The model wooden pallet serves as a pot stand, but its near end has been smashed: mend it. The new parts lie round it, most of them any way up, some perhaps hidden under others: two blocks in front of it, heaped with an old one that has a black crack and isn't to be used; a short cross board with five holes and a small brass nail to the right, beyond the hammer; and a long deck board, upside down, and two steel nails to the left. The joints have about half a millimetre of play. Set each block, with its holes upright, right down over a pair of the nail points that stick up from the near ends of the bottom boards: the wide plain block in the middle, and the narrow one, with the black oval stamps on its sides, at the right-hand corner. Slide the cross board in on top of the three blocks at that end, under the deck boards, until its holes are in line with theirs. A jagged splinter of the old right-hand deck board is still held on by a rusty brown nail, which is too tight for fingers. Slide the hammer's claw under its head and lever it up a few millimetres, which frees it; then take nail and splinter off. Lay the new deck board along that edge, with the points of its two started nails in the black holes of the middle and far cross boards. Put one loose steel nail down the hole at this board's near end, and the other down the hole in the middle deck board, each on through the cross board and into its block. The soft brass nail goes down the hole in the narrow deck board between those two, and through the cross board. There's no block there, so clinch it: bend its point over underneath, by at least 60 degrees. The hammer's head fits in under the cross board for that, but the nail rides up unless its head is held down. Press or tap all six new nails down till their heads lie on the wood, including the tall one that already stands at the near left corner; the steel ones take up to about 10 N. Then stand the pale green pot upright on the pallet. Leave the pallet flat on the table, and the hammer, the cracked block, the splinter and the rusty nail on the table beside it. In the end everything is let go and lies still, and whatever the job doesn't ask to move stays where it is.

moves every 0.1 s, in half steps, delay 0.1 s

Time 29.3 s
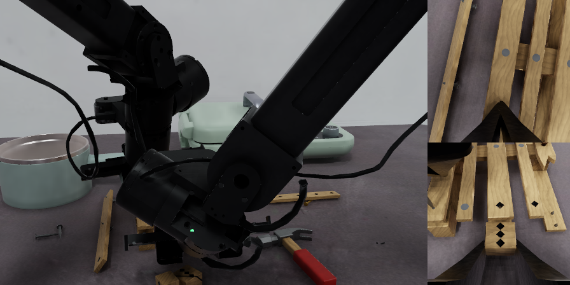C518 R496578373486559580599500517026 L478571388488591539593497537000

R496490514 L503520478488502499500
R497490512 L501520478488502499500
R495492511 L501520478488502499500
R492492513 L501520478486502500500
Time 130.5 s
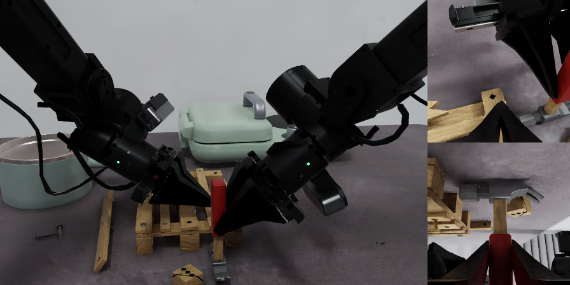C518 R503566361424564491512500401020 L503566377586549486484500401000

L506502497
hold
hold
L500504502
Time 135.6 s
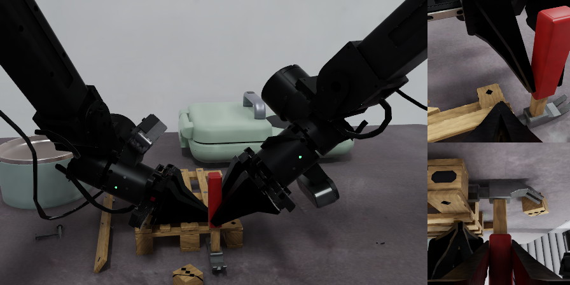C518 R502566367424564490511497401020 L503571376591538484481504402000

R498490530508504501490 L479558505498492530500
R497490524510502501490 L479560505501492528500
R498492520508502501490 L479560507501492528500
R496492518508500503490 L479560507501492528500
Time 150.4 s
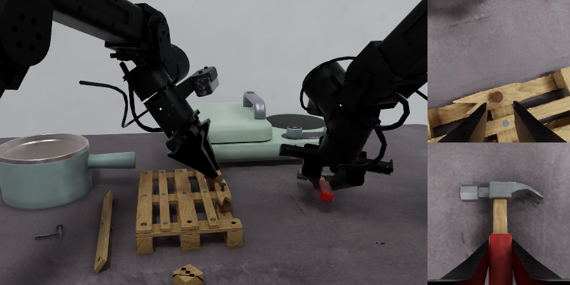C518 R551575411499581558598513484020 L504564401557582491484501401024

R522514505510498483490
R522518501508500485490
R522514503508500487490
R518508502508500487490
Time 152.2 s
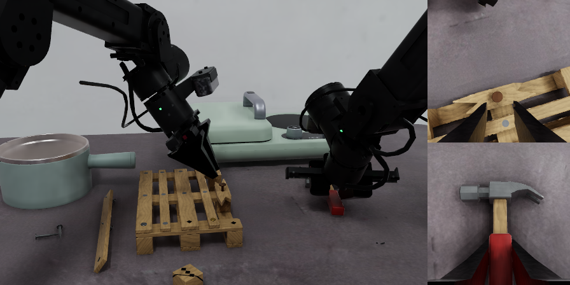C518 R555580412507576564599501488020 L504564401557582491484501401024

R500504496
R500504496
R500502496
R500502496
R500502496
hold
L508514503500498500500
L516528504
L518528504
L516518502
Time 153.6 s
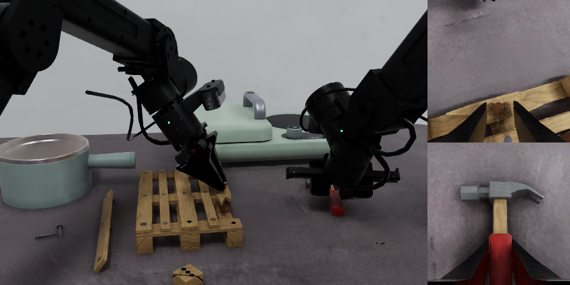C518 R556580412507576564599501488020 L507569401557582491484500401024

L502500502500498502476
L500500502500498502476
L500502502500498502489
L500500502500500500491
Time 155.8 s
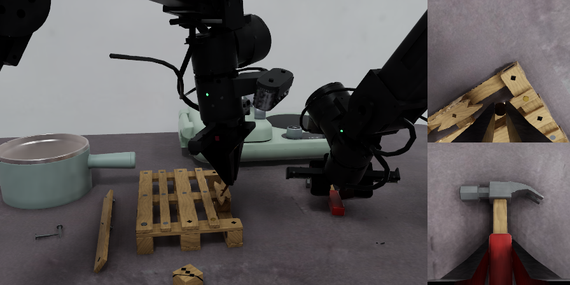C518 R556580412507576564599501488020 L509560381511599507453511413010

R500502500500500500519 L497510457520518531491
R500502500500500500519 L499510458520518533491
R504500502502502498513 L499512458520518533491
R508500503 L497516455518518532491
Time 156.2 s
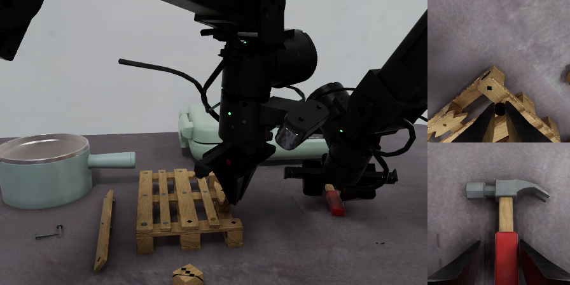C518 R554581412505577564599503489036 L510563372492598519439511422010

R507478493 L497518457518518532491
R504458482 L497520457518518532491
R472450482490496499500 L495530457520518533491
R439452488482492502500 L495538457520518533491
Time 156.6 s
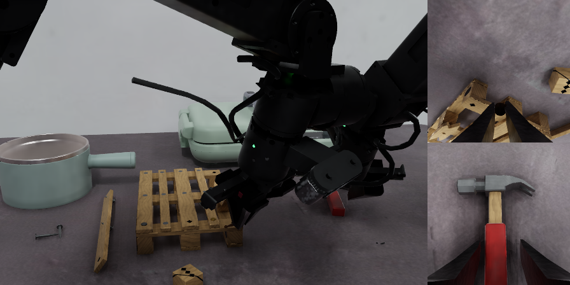C518 R556577408509578561599499487037 L510567363476591533427506432010

R450470494485492504500 L497524475514510520491
R449486492481492504496 L498524484508506513491
R432486494475490503500 L496532487510506515491
R436484498481492506500 L496530485506506515491
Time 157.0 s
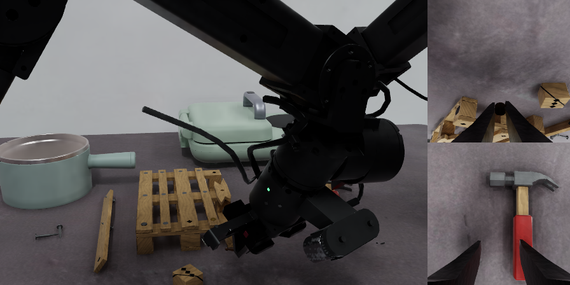C518 R546573407506586551600497492035 L510573358468584543421501438010

R438486492479492505500 L497520492503502506491
R428486493475490503500 L496514501
R436486494481490504500 L494512503
R439488490477492503500 L494506501
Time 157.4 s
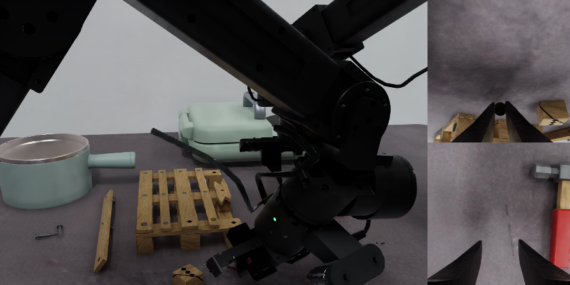C518 R535571405503593537600497498034 L511578356466582545420500440010

R428484493473490505500 L494500501
R438486492479492505500 L492498501
R443488489479492504500 L492498501
R440486493477492503500 L494498499
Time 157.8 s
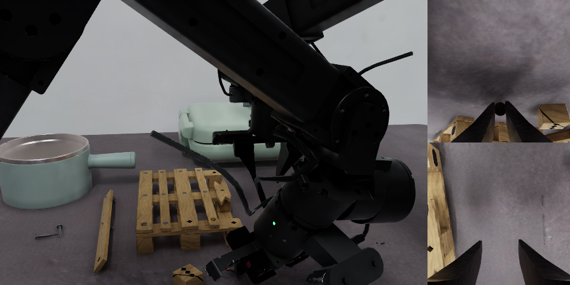C518 R525569404502597523600498503034 L511579356466582545420500440010

R439488490479490504500 L496498500
R463492491486494502500
R468494494490496503500
R466492498490496503500
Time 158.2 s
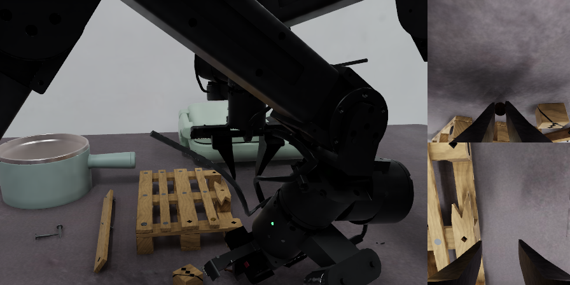C518 R517567403501599511600498507034 L510579356465582545420499440010

R464492496489494505500
R470494494492494503500
R474494497494496503500
R474494497494496503500
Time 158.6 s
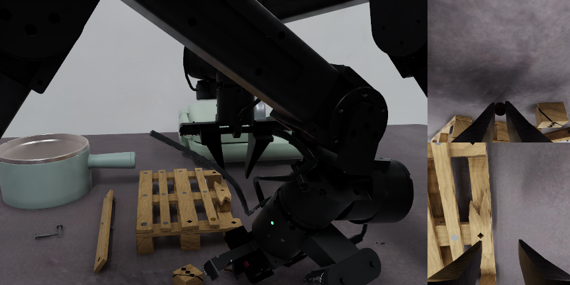C518 R512567403501600505600499508034 L510579356465582545420499440010

R474494497494496503500
R474494497494496503500
R478496497496496503500
R484498498
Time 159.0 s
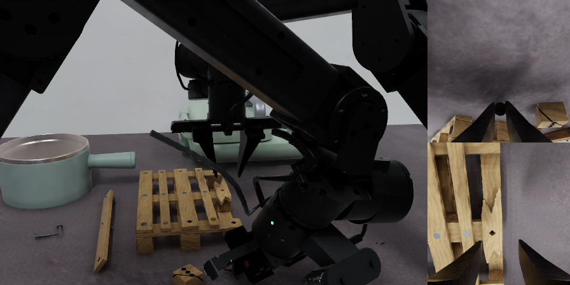C518 R509566402501600500600499510034 L510579356465582545420499440010

R488498501
R488498503
R488498503
R490498501
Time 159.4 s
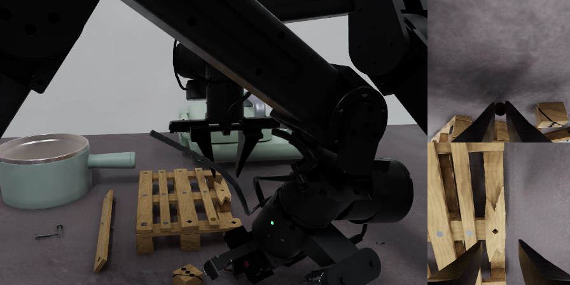C518 R509566402501600499600499510034 L510579356465582545420499440010

R494500501
R496500501
hold
hold
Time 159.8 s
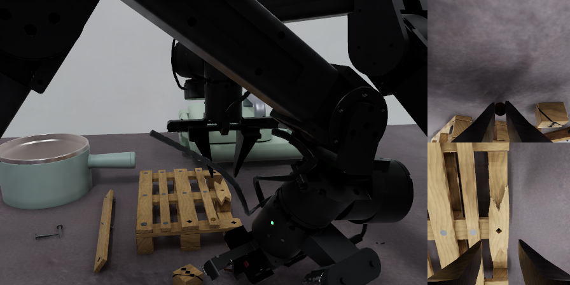C518 R508566402500600500599500511034 L510579356465582545420499440010

hold
R500520502
R500538504500504500500
R500538502
R500528504
R500516502
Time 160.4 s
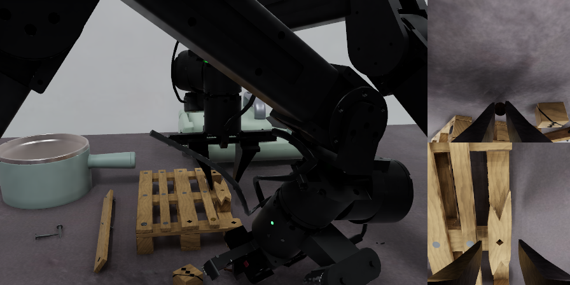C518 R508571402500600499599500510034 L510579356465582545420499440010

R502508502
hold
hold
hold
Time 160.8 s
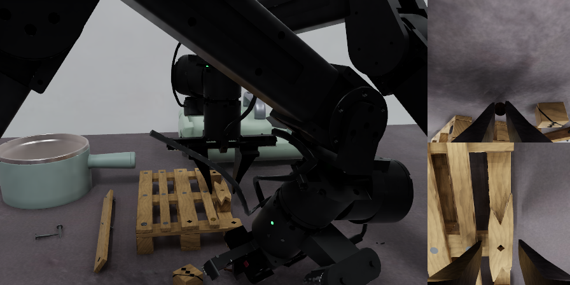C518 R507573402500600500599500510034 L510579356465582545420499440010

hold
R502502500500502500477
R502502500500502500477
R504502502500502498488
R502500500500500498491
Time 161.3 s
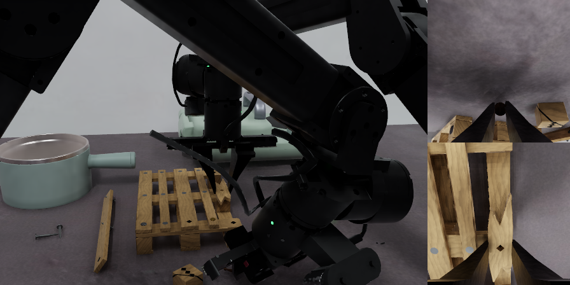C518 R507573402499600500600501509021 L510579356465582545420499440010

R502500500500500498491
R502500502500500500491
R514474504 L500500500500500500515
R528450503 L500500500500500500515
R548472504 L500500500500500500511
R560504505502496500490
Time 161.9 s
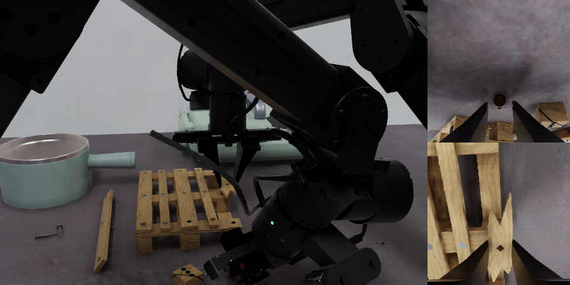C518 R510571403500600499600500508021 L510579356465582545420499440022

R562530508
R535518508502496502490
R515522508503496504490 L502476496
R511538505503494506490 L503454492498502500500
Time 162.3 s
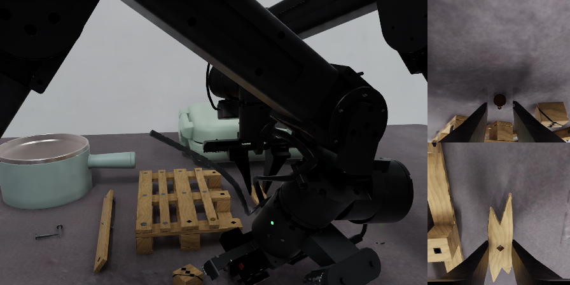C518 R522575404502600498600498508021 L510578356465582545420499440023

R509536505501496504490 L483450510490506499500
R499518506503498504490 L458464529482512498500
R492506503503498504490 L453480535480512500500
R492502499 L457490537480516498506
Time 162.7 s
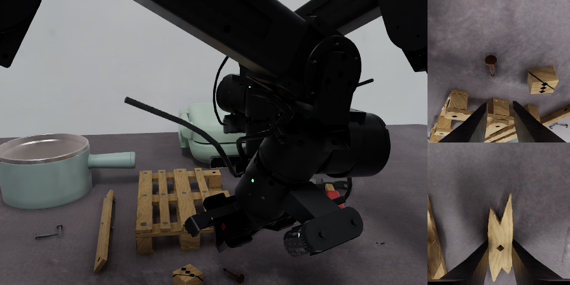C518 R524581404501600499600499509021 L506570358467584542419497442023

R492500499 L455496537478518495506
R492500499 L453496541476518495500
R492500497 L452498544476518495500
R492500499 L453502541476520497500
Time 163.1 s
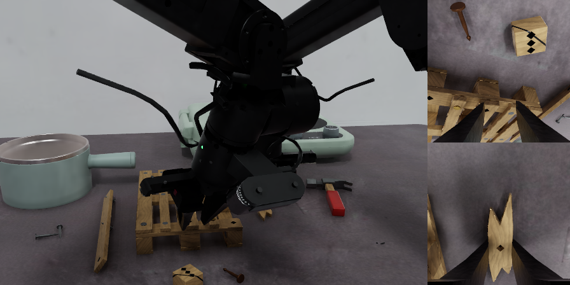C518 R524581404501600500600499509021 L496568367471589534414491449028

R492500499 L453502541476518495500
R494500499 L453502541476518495500
R494500499 L452500543476520495500
R494500499 L453500541478520495500
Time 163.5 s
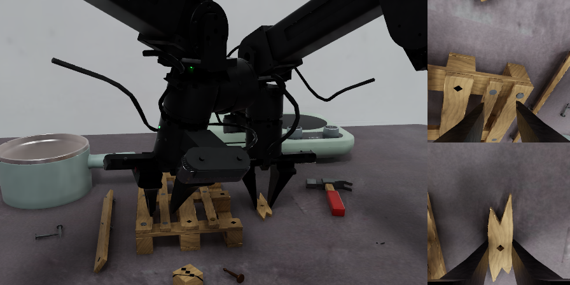C518 R524581404501600500600499510021 L483567377475594522410486459028

R494500499 L451506538476520497500
R494500499 L451508538474520497500
R494500499 L453508535476518495500
R494500499 L471506521482514496500
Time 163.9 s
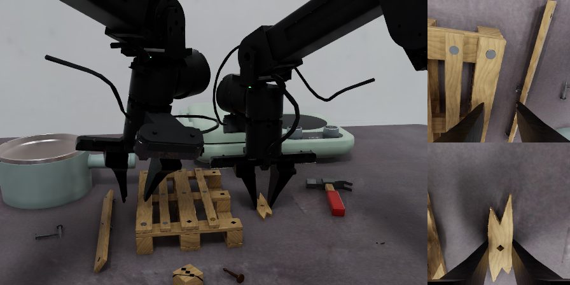C518 R524581404501600500600499510021 L473567386479597511406483470028

R494500499 L480508514486512496500
R494500499 L482510514486510498500
R494500499 L480512516486510498500
R494500499 L480510514488508499500
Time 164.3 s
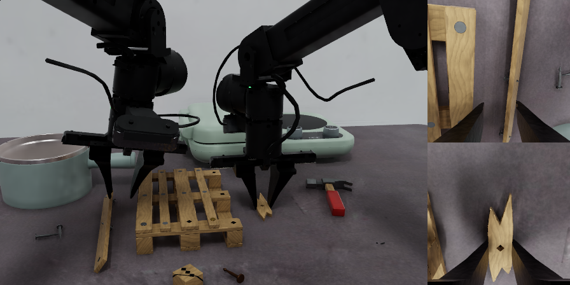C518 R524581404501600500600499510021 L467568390480598505404482477028

R494500499 L489508509490506497500
R494500499 L493508505492506497500
R494500499 L493508505492506497500
R494500499 L491508505492504497500
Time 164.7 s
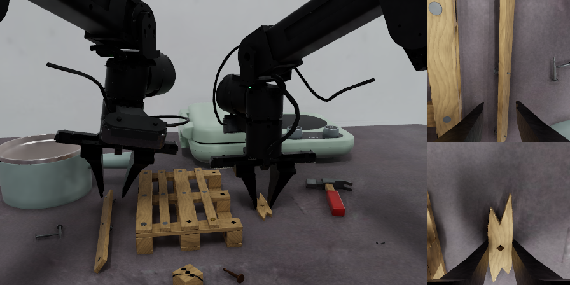C518 R524581404501600500600499510021 L464569392481598501404481481028

R494500499 L491506505492504497500
R494500499 L494506503492504499500
R494500499 L498506500494504499500
R494500499 L502506498
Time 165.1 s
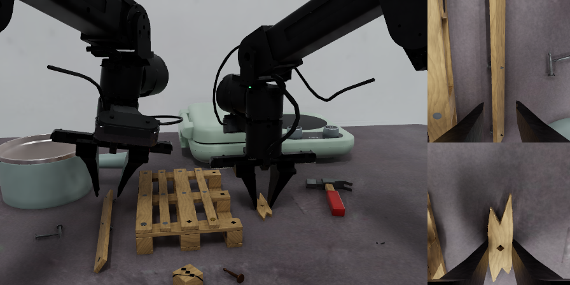C518 R524581404501600500600499510021 L462570394481598499403481483028

R494500499 L502504498
R494500499 L502504496
R494500499 L502504496
R494500499 L502504496
R494500499 L502504498
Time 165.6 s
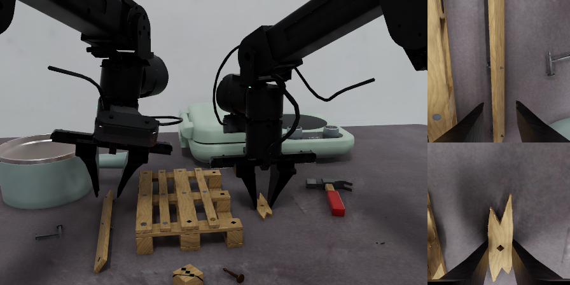C518 R524581404501600500600499510021 L462570394481598498403481484028

R494500499
R494500499
R494500499
R494500499
R494500499 L496522500
R494500499 L492546501
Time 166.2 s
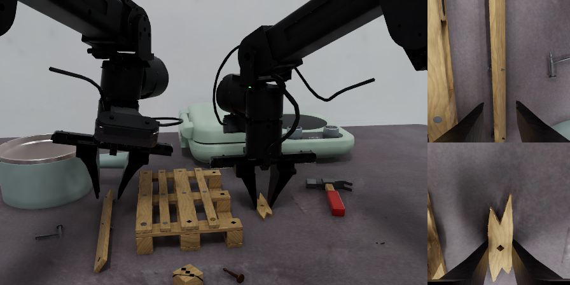C518 R524581404501600500600499510021 L462571393482598497403481485028

R494500499 L492546503
R494500499 L495534505
R494500499 L499518506
R494500499 L500510504
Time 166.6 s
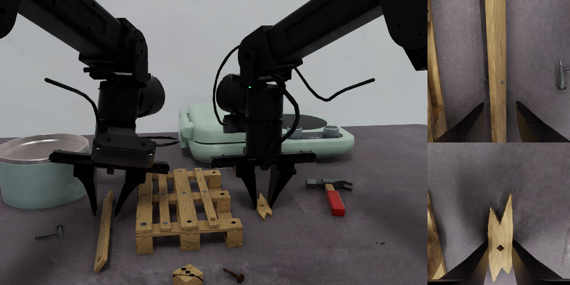C518 R524581404501600500600499510021 L461578393482598497403481485028

R494500499 L500506502
R494500499
R494500499 L500502500500498500471
R494500499 L500502500500498500471
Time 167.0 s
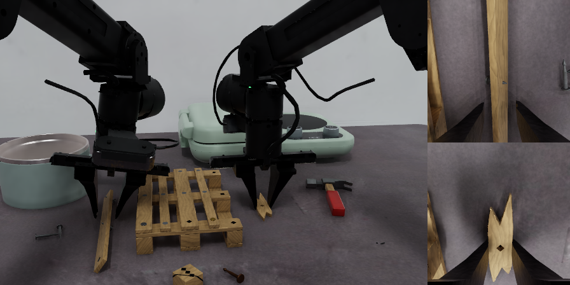C518 R524581404501600500600499510021 L461579394482598497403482485022

R496500500 L500502500500498500486
R494500499 L502504500500500500492
R494500499 L502504500500500500493
R496500500 L502502500500500500493
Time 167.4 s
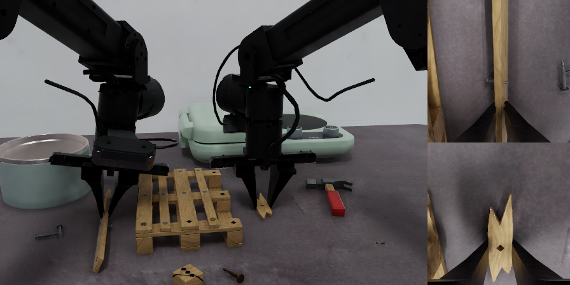C518 R524581404501600500600499510021 L461579394481598497403481484008

R494500499500500502516 L502480496503500494493
R494500499500500502516 L505456493503500488493
R496500498498500502511 L508462483505500474495
L509480475506502466495
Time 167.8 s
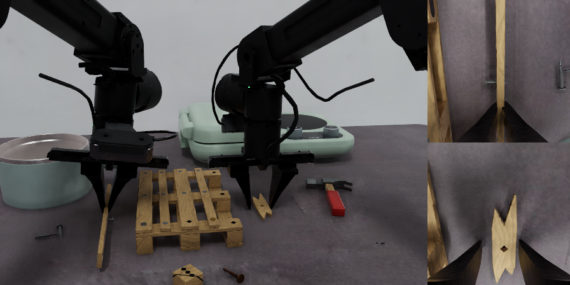C518 R523581404500600501599500510035 L462575392487599498402487484006

R504480497 L511496475507502461495
R504460497 L515496480509502459495
R510444497 L516494482511502459495
R514440498 L519494480511502459495
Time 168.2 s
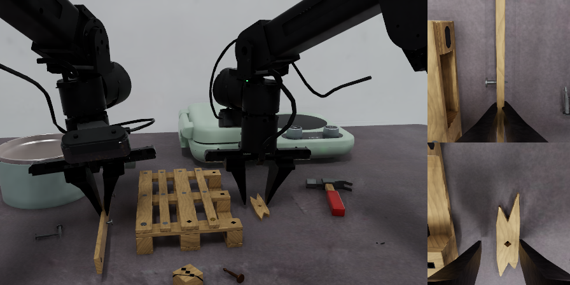C518 R521578404498600500599503511035 L463575386511599501402511483006

R516458498 L519494480511502459495
R517478496 L516494482511500459495
R514490498 L516492482511500459495
R514490500 L517492480511500459495
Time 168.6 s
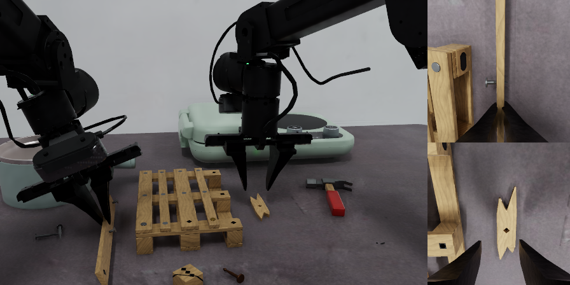C518 R522573404498600499599502511035 L465576381536593505408536484006

R514490500 L517490480511502459495
R514490500 L516490482511502459495
R512492501 L511490491509502473495
R508494503 L508496497508500483495
